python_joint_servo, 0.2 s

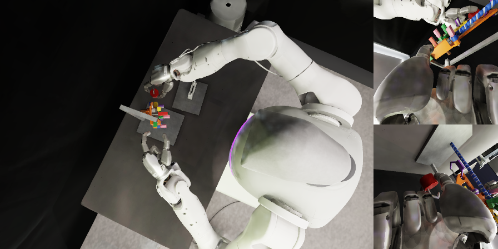R joints 102 -19 -53 66 -36 -20 9, 591 -43 127, 9 54 -84, -99 9 -5, 38, tips -55 -63 201, -53 -111 201, -29 -70 100, -9 -76 95, 8 -85 85. L joints 10 -53 69 115 -70 -11 -5, 466 129 289, 32 -93 -20, 94 33 -3, 49, tips -51 68 197, -49 126 197, -23 78 97, -4 79 90, 17 85 83. Camera 347 107 1089, 4 -9 -100, -90 -44 0
right.servo_j([1.785, -0.328, -0.918, 1.160, -0.634, -0.354, 0.158])
right.gripper.move(0.038)
right.move_thumb(-0.055, -0.063, 0.201)
right.move_index(-0.053, -0.111, 0.201)
right.move_middle(-0.029, -0.070, 0.100)
right.move_ring(-0.009, -0.076, 0.095)
right.move_little(0.008, -0.085, 0.085)
left.servo_j([0.183, -0.925, 1.208, 2.009, -1.227, -0.190, -0.079])
left.gripper.move(0.049)
left.move_thumb(-0.051, 0.068, 0.197)
left.move_index(-0.049, 0.126, 0.197)
left.move_middle(-0.023, 0.078, 0.097)
left.move_ring(-0.004, 0.079, 0.090)
left.move_little(0.017, 0.085, 0.083)

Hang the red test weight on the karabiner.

right.servo_j([1.767, -0.309, -0.912, 1.125, -0.634, -0.341, 0.174])
right.gripper.move(0.022)
left.gripper.move(0.051)
